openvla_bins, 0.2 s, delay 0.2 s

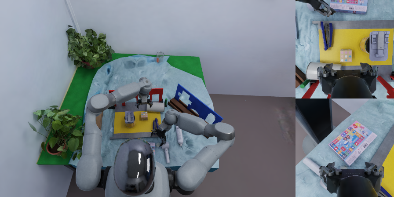R 57 338 1366, -38 72 58, -66 -65 38, 97. L -28 78 1410, 0 55 84, -100 4 -3, 90. Camera 1397, 1 -55 -84

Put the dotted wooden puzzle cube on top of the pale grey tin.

129 119 125 137 119 110 244 129 140 147 128 128 128 226
